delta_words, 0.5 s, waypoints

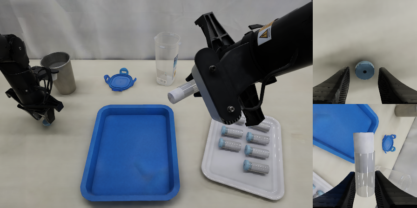R 71 235 265, -44 78 45, -45 -62 64, 22. L -319 472 391, 0 100 -2, 95 -1 -32, 35. Camera 506, 0 73 68, 100 -1 0

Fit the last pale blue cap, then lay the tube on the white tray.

R right 0 close 22 L right 1 down 14 near 2 tipaway 0 open 1
